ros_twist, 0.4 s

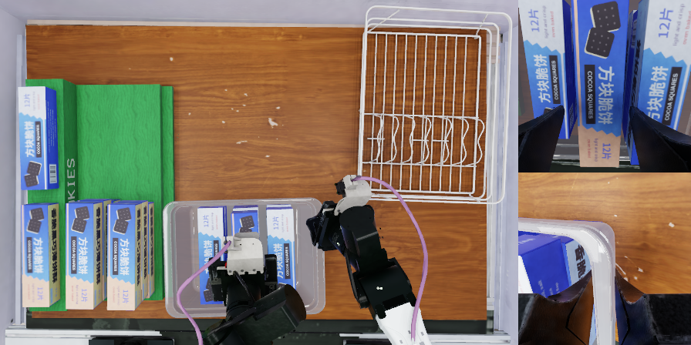R 337 -115 105, 44 38 -82, 3 -91 -40, 17. L 250 31 182, 49 4 -87, 6 -100 -1, 67. Camera 452 8 971, -2 0 -100, 2 -100 0

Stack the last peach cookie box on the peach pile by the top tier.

right_twist: {linear: {x: 0.000, y: 0.000, z: 0.000}, angular: {x: 0.00, y: 0.00, z: 0.00}}
right_gripper: {position: 0.001}
left_twist: {linear: {x: 0.002, y: -0.006, z: -0.012}, angular: {x: 0.00, y: -0.01, z: 0.00}}
left_gripper: {position: 0.068}
